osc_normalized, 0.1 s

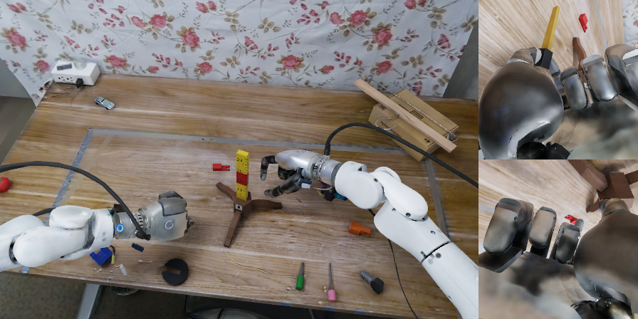R 549 -71 102, -14 69 -71, -98 -20 0, 33, tips 30 -137 246, 30 -180 245, 29 -143 144, 51 -138 138, 63 -148 117. L 465 152 59, 67 12 -73, 26 -96 8, 13, tips -39 158 226, -39 181 227, -14 157 133, 6 159 130, 23 168 117. Camera 36 -36 891, 60 4 -80, 6 -100 0

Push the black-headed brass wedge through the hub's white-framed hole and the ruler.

[0.000, 0.000, 0.000, 0.000, 0.000, 0.000, 0.26, 0.000, 0.000, 0.000, 0.000, 0.000, 0.000, 0.000, 0.000, 0.000, 0.000, 0.000, 0.000, 0.000, 0.000, 0.000, -0.051, -0.124, 0.005, -0.006, -0.009, -0.167, 1.00, 0.000, 0.000, 0.000, 0.000, 0.000, 0.000, 0.000, 0.000, 0.000, 0.000, 0.000, 0.000, 0.000, 0.000, 0.000]
